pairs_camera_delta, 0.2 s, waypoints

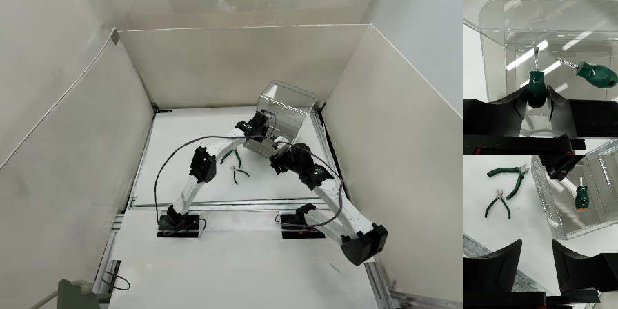R 216 33 870, -43 -27 86, 78 -59 20, 55. L 152 -102 1021, 39 -14 91, 85 44 -29, 34. Camera 954, -2 -52 -85

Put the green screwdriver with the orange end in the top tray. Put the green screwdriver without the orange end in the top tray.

R: position x=+0 y=+0 z=+0 rotation rx=+0.2 ry=-0.3 rz=-0.1 grip=+1 | L: position x=+1 y=-16 z=+11 rotation rx=+3.0 ry=+0.0 rz=-2.2 grip=+18
